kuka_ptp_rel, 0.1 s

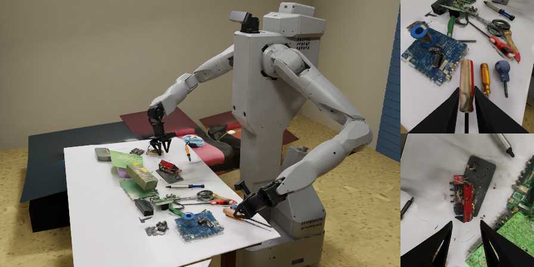R joints -47 -44 70 97 14 -18 77, 510 -120 107, -11 21 -97, 89 46 0, 51. L joints -35 49 19 -93 17 1 59, 377 491 63, 42 -61 -67, -83 -56 0, 26. Camera 991 1686 888, -33 -88 -34, -93 36 0

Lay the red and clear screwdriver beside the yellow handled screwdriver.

R: PTP_REL {A1 0.28, A2 0.41, A3 0.27, A4 -0.65, A5 0.21, A6 0.22, A7 -0.45}
R: GRIP(51.9)
L: PTP_REL {A1 0.34, A2 -0.13, A3 -0.49, A4 0.50, A5 -0.22, A6 -0.48, A7 -0.15}
L: GRIP(13.3)
